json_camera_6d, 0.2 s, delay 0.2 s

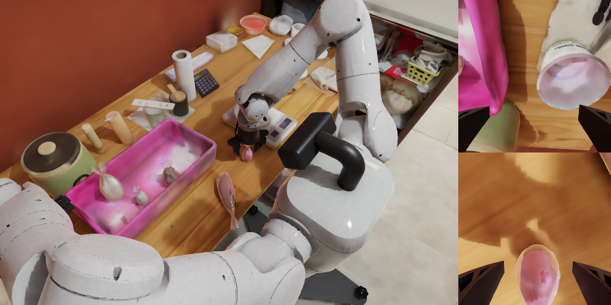R 70 3 1019, 0 59 81, 94 -27 19, 61. L -453 186 684, -34 34 88, -58 66 -48, 89. Camera 868, 0 -59 -81
{"right": {"position": [0.070, 0.003, 1.019], "rotation": [-0.332, -0.759, 0.560, 0.943, -0.269, 0.194], "gripper": 0.061}, "left": {"position": [-0.453, 0.186, 0.684], "rotation": [0.738, 0.675, 0.028, -0.583, 0.658, -0.477], "gripper": 0.089}}

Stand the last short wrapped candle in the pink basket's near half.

{"right": {"position": [0.069, 0.004, 1.021], "rotation": [-0.332, -0.762, 0.556, 0.943, -0.267, 0.198], "gripper": 0.036}, "left": {"position": [-0.453, 0.186, 0.684], "rotation": [0.737, 0.675, 0.027, -0.584, 0.657, -0.478], "gripper": 0.089}}
